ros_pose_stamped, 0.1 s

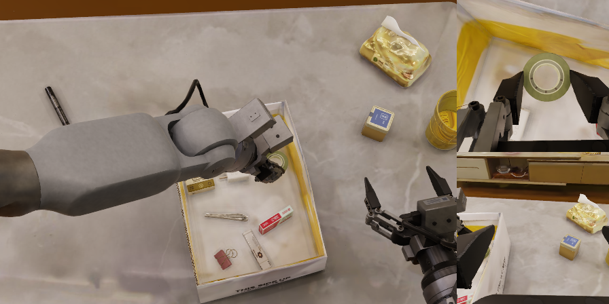R 414 -209 252, 96 14 -26, 14 -99 -2, 98. L 509 -42 92, 23 -44 -87, -89 -46 0, 47. Camera 106 65 1064, 40 -2 -92, -5 -100 0
right_pose: {position: {x: 0.4141, y: -0.2093, z: 0.2516}, orientation: {x: -0.791, y: -0.049, z: -0.608, w: 0.052}}
right_gripper: {position: 0.0984}
left_pose: {position: {x: 0.5094, y: -0.0421, z: 0.0917}, orientation: {x: 0.825, y: -0.503, z: 0.222, w: 0.134}}
left_gripper: {position: 0.0471}

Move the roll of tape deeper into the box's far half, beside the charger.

left_pose: {position: {x: 0.5370, y: -0.0416, z: 0.0874}, orientation: {x: 0.861, y: -0.438, z: 0.231, w: 0.117}}
left_gripper: {position: 0.0323}
